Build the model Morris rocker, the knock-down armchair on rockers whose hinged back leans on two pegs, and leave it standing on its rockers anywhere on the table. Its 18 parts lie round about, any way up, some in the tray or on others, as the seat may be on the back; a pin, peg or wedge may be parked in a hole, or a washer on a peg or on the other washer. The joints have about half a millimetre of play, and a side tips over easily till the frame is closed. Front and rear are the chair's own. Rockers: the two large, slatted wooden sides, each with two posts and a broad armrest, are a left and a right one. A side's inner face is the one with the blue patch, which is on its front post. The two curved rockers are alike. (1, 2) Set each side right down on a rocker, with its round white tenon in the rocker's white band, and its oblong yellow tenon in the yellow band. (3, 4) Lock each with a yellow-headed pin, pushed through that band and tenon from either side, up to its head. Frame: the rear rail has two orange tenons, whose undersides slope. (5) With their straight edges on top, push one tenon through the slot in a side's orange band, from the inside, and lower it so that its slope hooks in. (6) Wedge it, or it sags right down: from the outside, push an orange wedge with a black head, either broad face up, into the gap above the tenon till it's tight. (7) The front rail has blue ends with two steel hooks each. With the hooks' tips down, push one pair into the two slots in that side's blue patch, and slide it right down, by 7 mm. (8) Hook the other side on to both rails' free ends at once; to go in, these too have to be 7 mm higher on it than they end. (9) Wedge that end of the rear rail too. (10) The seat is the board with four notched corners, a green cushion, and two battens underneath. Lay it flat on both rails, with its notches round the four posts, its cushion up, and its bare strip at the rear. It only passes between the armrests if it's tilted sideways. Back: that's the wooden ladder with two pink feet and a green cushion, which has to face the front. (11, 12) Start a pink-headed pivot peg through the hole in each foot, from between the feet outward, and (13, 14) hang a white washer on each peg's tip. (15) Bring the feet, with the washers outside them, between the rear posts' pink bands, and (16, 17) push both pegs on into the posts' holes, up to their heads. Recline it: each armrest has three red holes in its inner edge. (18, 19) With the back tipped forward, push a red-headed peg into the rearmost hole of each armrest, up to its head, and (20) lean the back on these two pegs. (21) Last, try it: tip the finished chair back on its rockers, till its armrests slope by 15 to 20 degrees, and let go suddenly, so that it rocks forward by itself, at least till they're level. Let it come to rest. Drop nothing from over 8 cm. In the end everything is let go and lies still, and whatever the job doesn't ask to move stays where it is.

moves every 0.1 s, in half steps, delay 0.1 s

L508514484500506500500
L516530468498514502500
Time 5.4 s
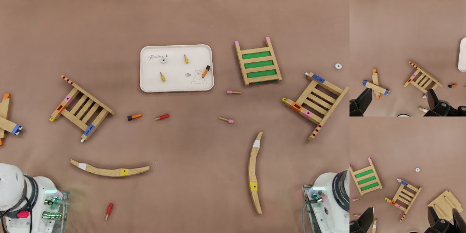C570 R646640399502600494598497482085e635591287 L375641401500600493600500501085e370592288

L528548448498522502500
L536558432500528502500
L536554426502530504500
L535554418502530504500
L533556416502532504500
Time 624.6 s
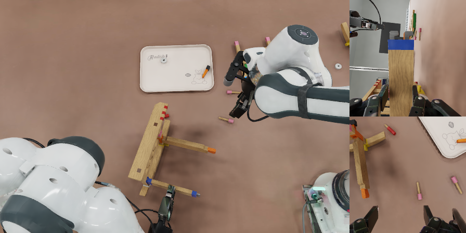C570 R548715336477597492545518587073e628589263 L493738273527509596506599489038e442633263

R614484537500510484500
R598484529500508486500
R600486529500508486500
R604486529500508486500
R614486533500510486500
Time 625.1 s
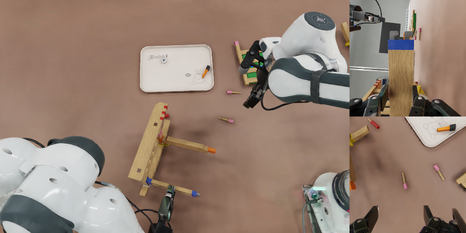C570 R561714344481598492551517584073e629589262 L493738273527509596506599489038e442633263

R598486525500508488500
R600486525500508486500
R604488525498510486500
R612486531498510484500
R594486523498508486500
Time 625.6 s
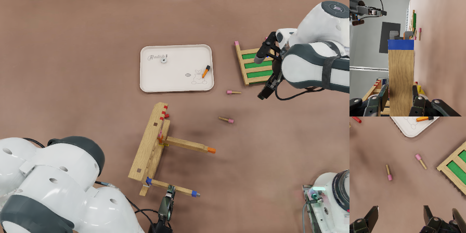C570 R575714351484598491557517581073e630589263 L493738273527509596506599489038e442633263

R594484527498508488500
R596484529498510486500
R604484537496510486500
R588482529496508488500
R588484533496508488500
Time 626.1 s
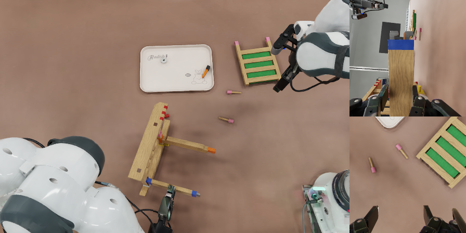C570 R589714357486599492563515576073e631589264 L493738273527509596506599489038e442633263

R590486537494510486500
R600490543492510484500
R584492535492508486500
R586496539492510486500
R590498541492510486500
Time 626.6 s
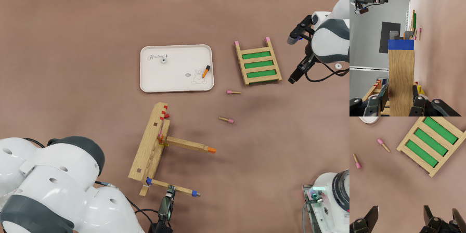C570 R602713363489599492568513572073e632589266 L493738273527509596506599489038e442633263

R600496547490510486500
R584496537492510488500
R586494539490510488500
R590494541490510486500
R602492545490510486500
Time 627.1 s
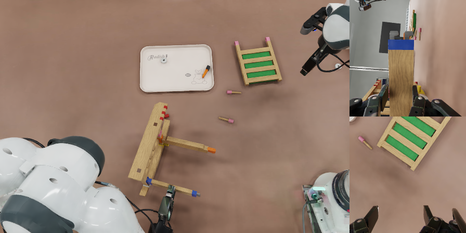C570 R614713371492599490573513567073e632589273 L493738273527509596506599489038e442633263

R586492537492508486500
R588490537490508486500
R590490537490508486500
R600486541490510486500
R586488535490510488500
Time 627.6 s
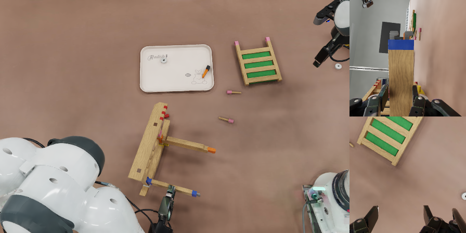C570 R627712378495599489577511563073e633590279 L493738273527509596506599489038e442633263

R590488535490510488500
R594486537490510486500
R602484543490512486500
R586486533490510488500
R590486535490510486500
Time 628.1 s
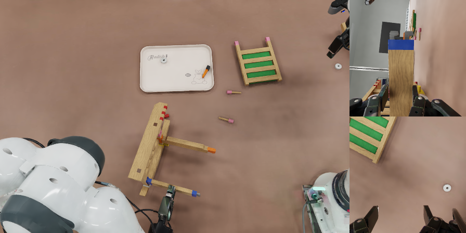C570 R641711386497599487582510557073e634591287 L493738273527509596506599489038e442633263

R594486537490510486500
R602484541490512486500
R586484531490510488500
R590486533490510488500
R594486535488510486500
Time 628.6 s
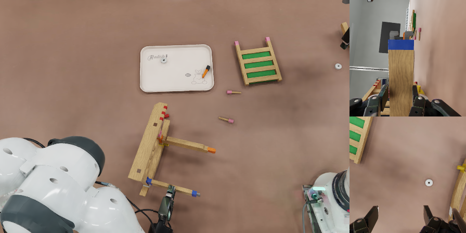C570 R653710393499599486585508552073e636593295 L493738273527510596506599489038e442633263

R602484539488512486500
R588484531490510488500
R590486533490512488500
R594486535488512486500
R604482539488512486500
